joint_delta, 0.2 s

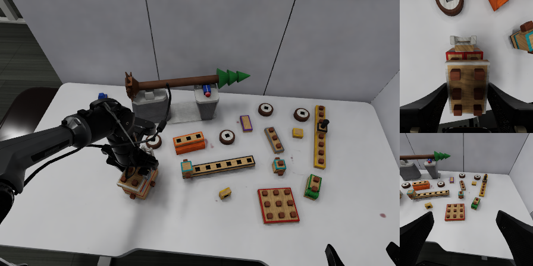R joints -4 0 -25 14 57 -14, 118 -274 240, 90 13 -42, 13 -99 -2, 100. L joints -21 99 -65 0 60 -8, 292 193 96, -4 0 -100, -22 -98 1, 63. Camera 13 -10 697, 57 6 -82, 11 -99 0

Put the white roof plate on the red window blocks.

L503492496510489502458
